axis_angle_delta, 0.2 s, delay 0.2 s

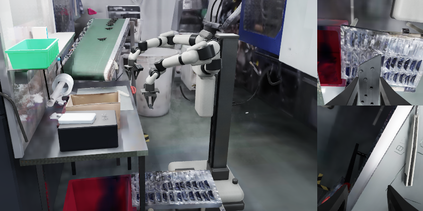R 463 -117 107, 1 0 -100, 87 49 1, 43. L 367 214 32, -1 -1 -100, -99 -11 1, 21. Camera 479 1862 628, -9 -93 -34, -100 10 0

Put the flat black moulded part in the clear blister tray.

right position: 4.4 2.0 -2.1; rotation: -0.04 0.25 0.97 5.4; gripper: 3.7
left position: -1.7 3.1 -3.6; rotation: 0.40 -0.83 0.39 1.2; gripper: 0.0
